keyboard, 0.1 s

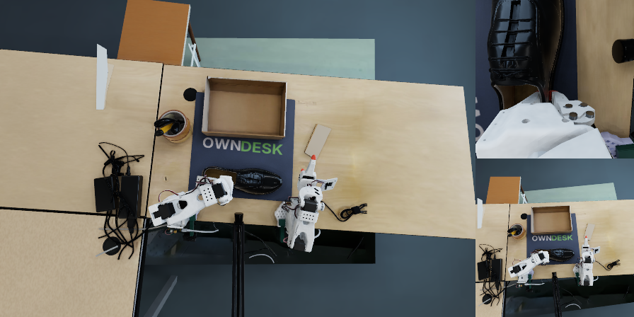R 238 624 47, 19 71 68, -1 69 -72, 115. L -24 621 -21, 8 100 3, -14 5 -99, 6. Camera 681, 2 99 13, 100 -2 0

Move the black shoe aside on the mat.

L> d1 r7 w1 j1 x6
